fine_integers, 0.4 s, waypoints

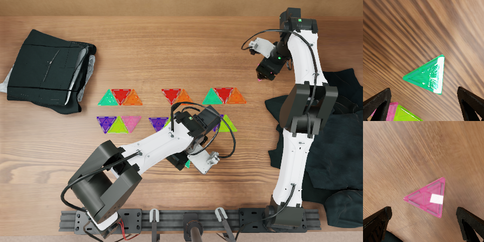R 512 -284 44, 7 11 -99, 82 -57 -1, 85. L 210 11 43, -2 0 -100, -75 66 1, 85. Camera 26 28 899, 32 0 -95, -1 -100 0
51183,-28356,4396,-27239,-14182,-1667,8485,21006,1075,4270,12941,-28492,-149,8478

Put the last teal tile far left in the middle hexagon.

50808,-28456,2614,-27238,-14161,-1676,8548,21191,956,2611,13250,-28385,-180,8538
